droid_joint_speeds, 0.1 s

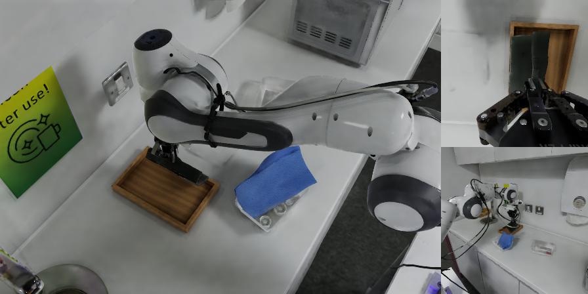R joints 8 42 3 -59 1 101 1, 736 127 122, -3 2 -100, -14 99 2, 9. Camera 293 520 940, 36 -47 -80, -80 -60 0

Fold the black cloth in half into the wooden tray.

[0.12, 0.08, 0.03, 0.00, -0.02, 0.06, 0.11, 1.00]
